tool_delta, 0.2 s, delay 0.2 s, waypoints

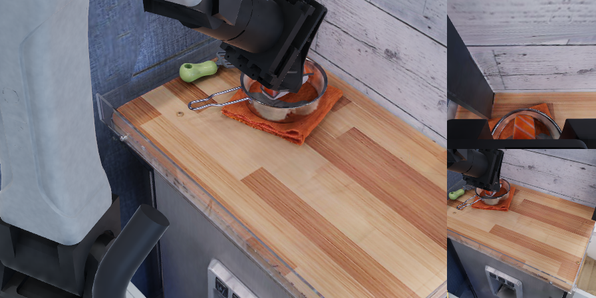R 68 539 650, 59 65 48, 64 0 -77, 25. Camera 571, 0 71 71, 100 0 0

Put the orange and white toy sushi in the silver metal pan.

R490504499500498500475
